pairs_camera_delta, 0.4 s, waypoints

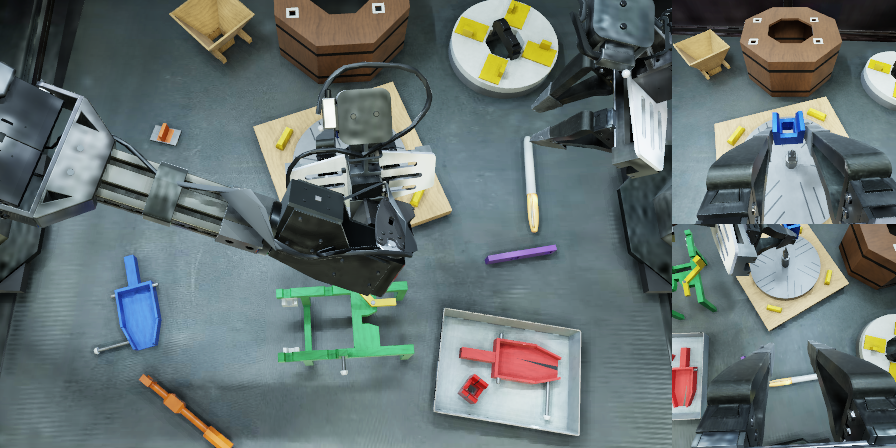R 205 -102 579, -64 15 75, 15 -94 32, 29. L 14 -108 667, -10 -69 72, 99 -12 3, 27. Camera 722, 0 -33 -94

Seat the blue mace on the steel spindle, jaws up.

R: position x=-4 y=-4 z=-2 rotation rx=+0.2 ry=-0.2 rz=+0.3 grip=+1 | L: position x=+7 y=+9 z=+10 rotation rx=+1.4 ry=+0.8 rz=+0.8 grip=-27
